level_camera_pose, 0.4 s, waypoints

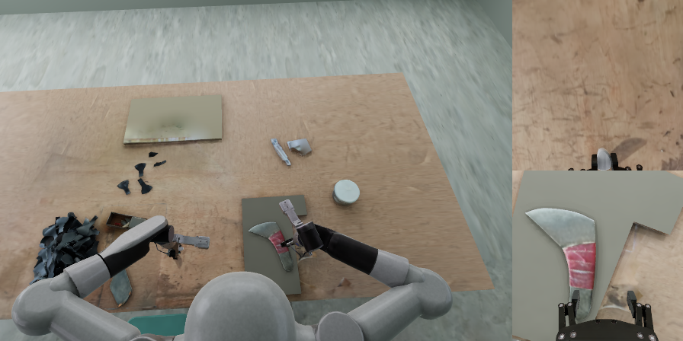R 143 1113 267, -8 97 21, 92 -1 40, 68. L -331 1177 246, 1 100 1, -5 1 -100, 19. Camera 1216, 0 89 46, 100 0 0
R536778317492597521592499540068 L417794312501600501495501400019

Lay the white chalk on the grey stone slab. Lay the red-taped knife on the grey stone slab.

R536778317492597521592499540069 L439794343495600506514506401000
